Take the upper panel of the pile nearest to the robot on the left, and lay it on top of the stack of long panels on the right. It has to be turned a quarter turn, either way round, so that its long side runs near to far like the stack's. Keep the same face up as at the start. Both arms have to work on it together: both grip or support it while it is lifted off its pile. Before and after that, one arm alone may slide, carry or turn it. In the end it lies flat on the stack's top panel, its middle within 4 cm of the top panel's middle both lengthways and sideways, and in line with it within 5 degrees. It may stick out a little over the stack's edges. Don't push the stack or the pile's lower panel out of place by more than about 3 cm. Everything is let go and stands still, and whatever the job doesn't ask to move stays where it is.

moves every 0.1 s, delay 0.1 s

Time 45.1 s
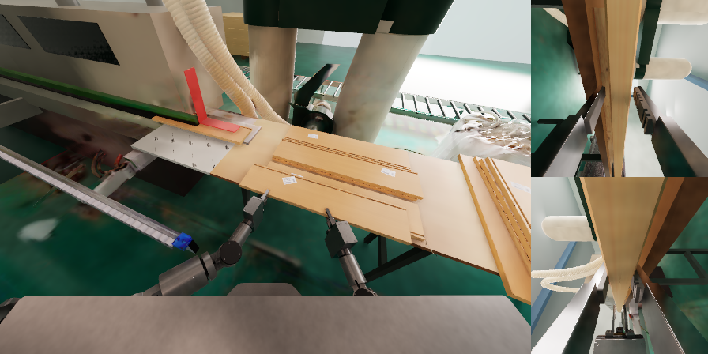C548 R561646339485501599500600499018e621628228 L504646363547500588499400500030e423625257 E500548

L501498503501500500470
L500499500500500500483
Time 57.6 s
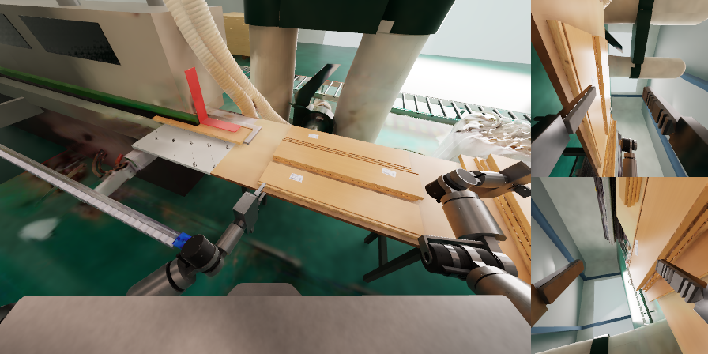C548 R728606344598516507483598508078e635609279 L499624350547500588500400500050e410631249 E500548

hold
hold
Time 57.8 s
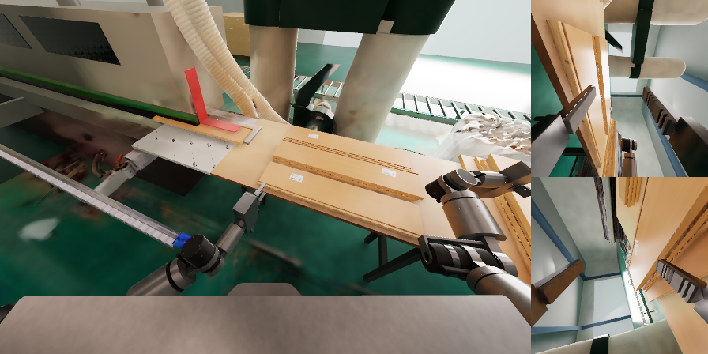C548 R728606344598516507483598508078e635609279 L499624350547500588500400500050e410631249 E500548

done
